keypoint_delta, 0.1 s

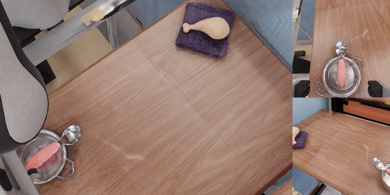R -205 653 139, 26 94 24, 53 7 -84, 77. Camera 780, 0 94 33, 100 0 0

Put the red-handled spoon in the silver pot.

R500500498499500504504500496
